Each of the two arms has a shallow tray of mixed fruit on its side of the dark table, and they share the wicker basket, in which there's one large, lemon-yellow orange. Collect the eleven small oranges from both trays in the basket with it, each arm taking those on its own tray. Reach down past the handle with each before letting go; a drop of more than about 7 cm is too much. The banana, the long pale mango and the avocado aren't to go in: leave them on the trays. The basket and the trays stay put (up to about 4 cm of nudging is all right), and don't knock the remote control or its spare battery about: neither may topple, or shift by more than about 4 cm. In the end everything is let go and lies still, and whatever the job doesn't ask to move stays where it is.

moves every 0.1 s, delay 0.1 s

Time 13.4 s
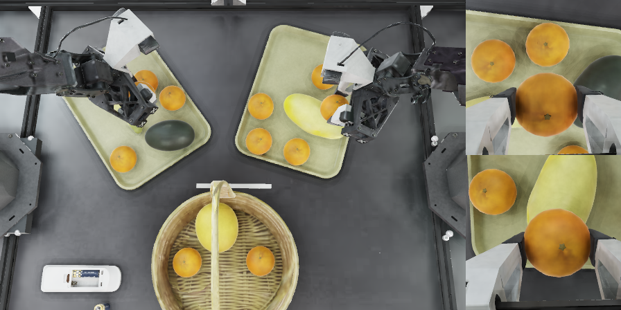C574 R541686318459591507523503597046 L459682327532591525564499423046

R459477437503489508500 L518488423502524497500
R456479436503489509500 L518493423502524498500
R455484436502489508500 L518496423502524498500
R455491435502489507500 L519500423502523497500
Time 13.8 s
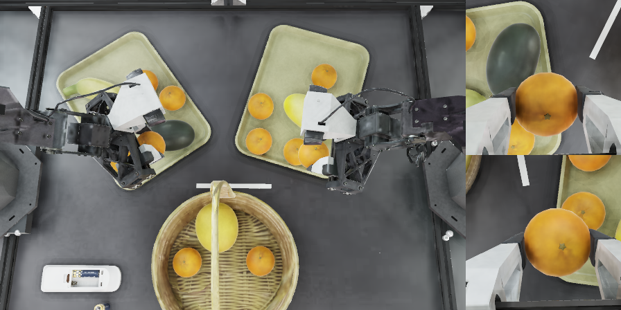C574 R528681296453588504512502599046 L466679300541590517539499408046

R455496433502489507500 L522502422502523497500
R456503433502490507500 L523508422502521497500
R457508432502491508500 L523512423502519497500
R458516436502492507500 L524518427502516497500
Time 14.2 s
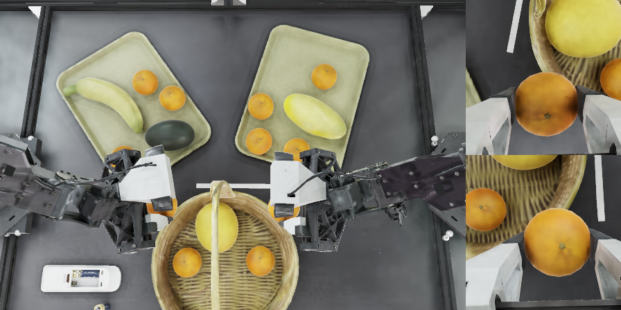C574 R516683276449586500503501600046 L472681278546588508518500402046

R459522439501493506500 L524523431502514498500
R465523452501495505500 L523526444501509498500
R469521462500497504500 L521525456500504498500
R476516474500498503500 L517521471
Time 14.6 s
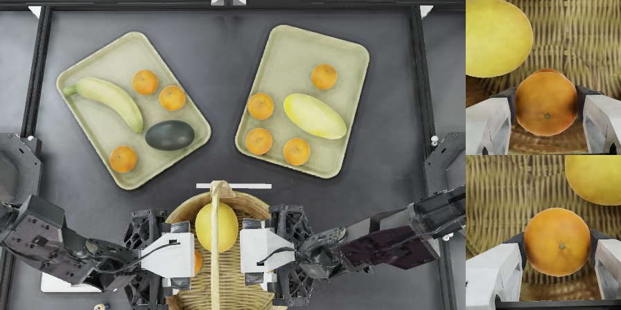C574 R504694256446584499497500600046 L480692255548588503505501400046

R481512481 L515516478
R489510490500499501517 L507511488501501500518
R496507495501499500517 L502507496501501501518
R498501497500500501510 L499503499501500501511
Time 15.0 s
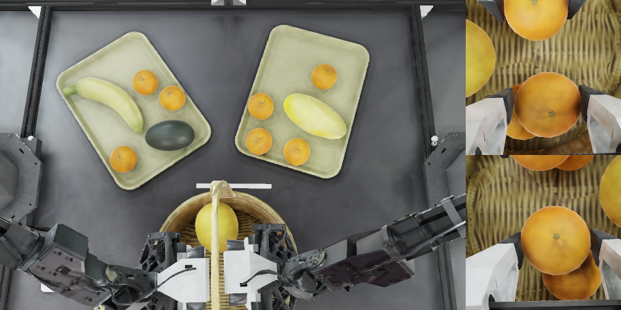C574 R500699251445584498496500600061 L484696250549587503505501400062

R496494497 L500499498
R496493498 L500498497
R496493498 L500498498
R497494498 L500498497
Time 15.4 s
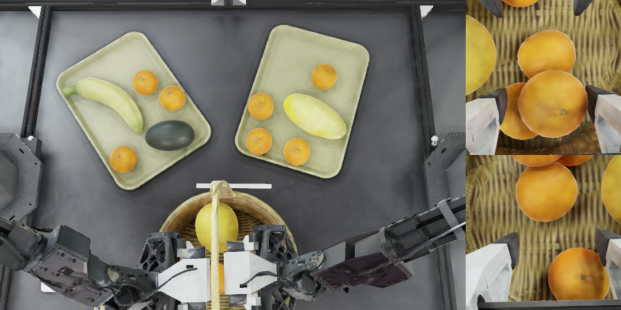C574 R500699251445583499497499600062 L483696250549587504505502400063

R497495498 L501498497
R498495498 L501499499
R498495498 L500499499
R499496499
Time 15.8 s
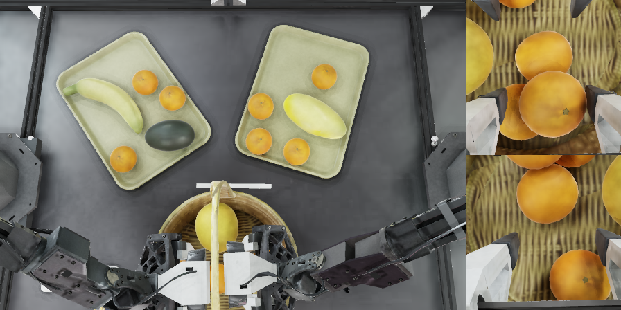C574 R500699251444583498496500600062 L484696250549587504504502400063

R499496499
R499497500
R499497500
R500498500
R499498501
hold
R499498500
hold
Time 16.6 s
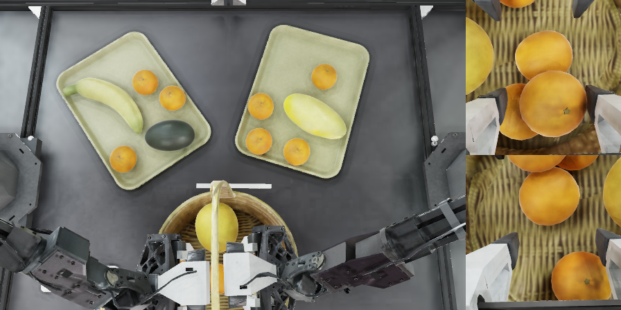C574 R499698251444583498497500600062 L483696250549587504504502400063

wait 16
R506488509 L496491504
R513477519 L492483507
R524468539500504498500 L481477516499499501500
R533467556500508496500 L471477526500498503500
R538472569499512494500 L463479535500497506500
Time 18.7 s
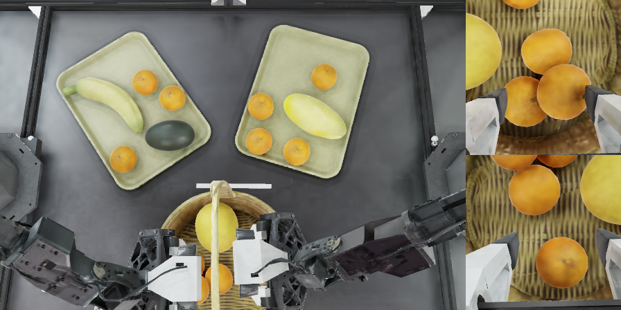C574 R504689257444583498496500600062 L480689251550587502504500400063

R539477573498514493500 L461482542500495508500
R538487576498516492500 L461488547500494509500
R537494578498517492500 L463493549500494509500
R534502579498517492500 L466501553500493510500
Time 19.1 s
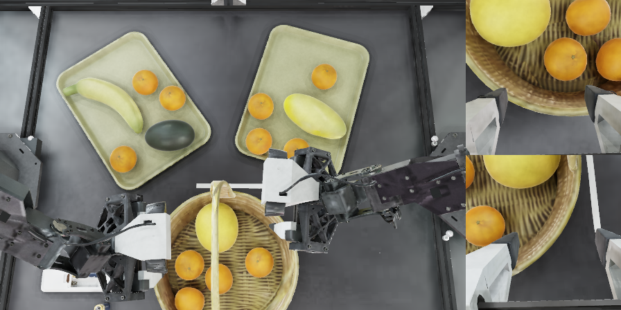C574 R517678286449586507514501599062 L467679266543590503509499400063

R533508579497517491500 L468506554500493511500
R532512579497517491500 L468511555500493511500
R531513578497517491500 L468513555499494511500
R531514577497516492500 L468516554499494510500
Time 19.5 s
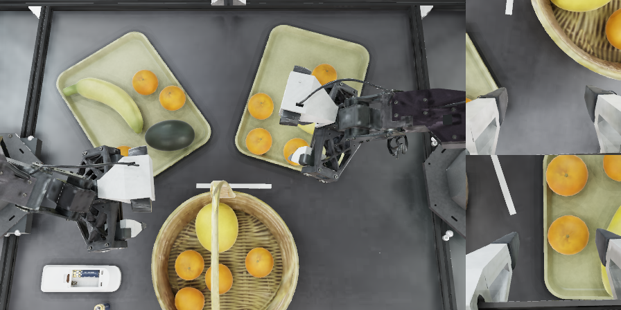C574 R526678310457589513530501595062 L459679282535593505515500401063

R531515576497514493500 L468518553499494509500
R532520574497512494500 L468523547499495508500
R531524572497509495500 L469526542499496507500
R527529557497506497500 L473527531499497505500
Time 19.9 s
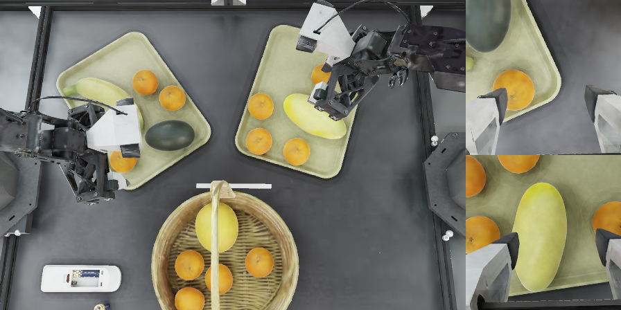C574 R538682340466592518544499590062 L449683302528596506520501402063

R523532543498504498500 L477527523499498504500
R512524522 L485521511499499503500
R507518507497501498500 L490514504498499503500
R503513498497500498500 L493511500498500503500
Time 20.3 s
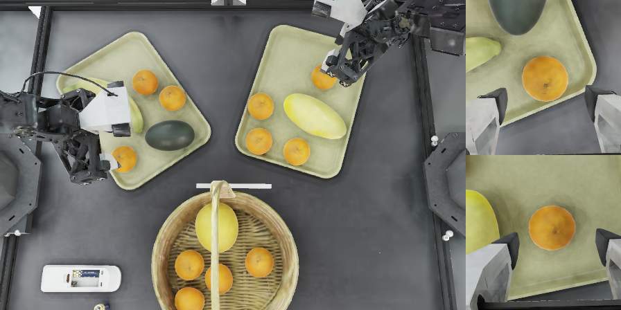C574 R544687352466592519547499588062 L445688307527596506521501402063

R502513496497500498500 L493510500499500504500
R503513496497501498500 L494509500499500504500
R503512497497500498500 L494510500499499504500
R502509498 L494509499499500503500
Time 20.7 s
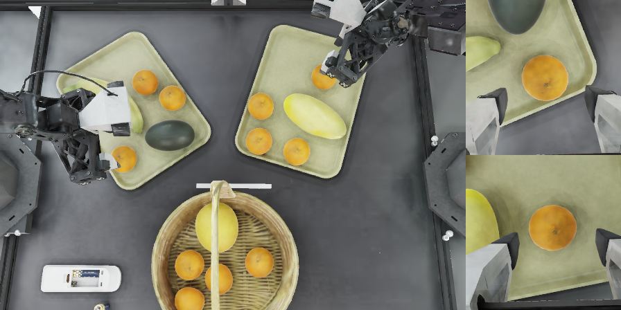C574 R544689351467593518547500588062 L444689307526596506521500402063

R502505499 L496506500
R502504499 L499503500
hold
hold
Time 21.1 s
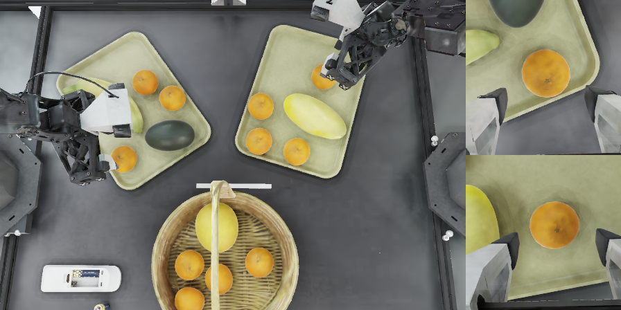C574 R544690351468593517547500588062 L443690307524597505521500402063

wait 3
R500515500 L500514500
R500529500 L501529499
R500538500 L501538499
R500539500 L501539499
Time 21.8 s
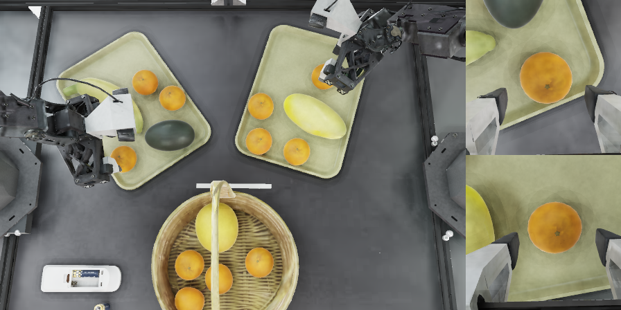C574 R544698351468593516546500589062 L443698307524597505521500402063

R500532501 L500532499
R500524500 L501524499
R500513500500501500495 L500514498500500500495
R501506499500501500495 L500506499500500500495
